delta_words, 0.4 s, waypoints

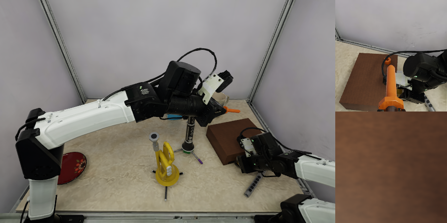R 326 625 402, -14 83 54, 97 0 25, 45. L 160 307 378, 87 38 32, 35 0 -94, 9. Camera 659, 0 64 77, 100 0 0

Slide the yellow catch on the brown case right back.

R up 1 tipaway 0 close 3 L tipaway 0 close 7
